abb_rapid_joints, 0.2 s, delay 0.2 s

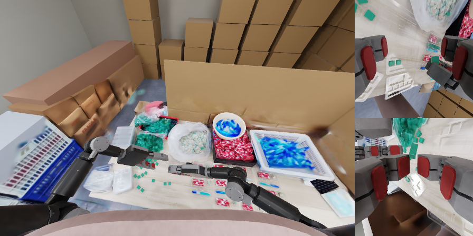R joints -96 92 -144 89 15 -39 -133, 364 38 148, 26 73 -63, 3 -66 -75, 13. L joints -101 -102 103 -83 -28 78 -26, 416 108 149, 14 -64 -75, 14 -74 66, 106. Torso joints 249. Base. Camera 79 -1 943, 68 -1 -73, -1 -100 1
T_ROB_R: MoveAbsJ [-95.9,91.7,-143.5,88.7,14.8,-38.7,-133.1], vmax, fine, tool0;
T_ROB_R: g_MoveTo 13.3;
T_ROB_L: MoveAbsJ [-100.8,-102.3,103.1,-83.1,-28.0,78.2,-25.6], vmax, fine, tool0;
T_ROB_L: g_MoveTo 106.0;
Set_torso [248.6];
Set_base [0.0,0.0,0.0];

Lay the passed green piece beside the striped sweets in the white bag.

T_ROB_R: MoveAbsJ [-96.3,91.0,-143.2,89.4,14.7,-38.7,-132.9], vmax, fine, tool0;
T_ROB_R: g_MoveTo 13.1;
T_ROB_L: MoveAbsJ [-100.8,-102.0,102.9,-83.9,-28.2,78.7,-25.8], vmax, fine, tool0;
Set_base [0.0,0.2,0.0];
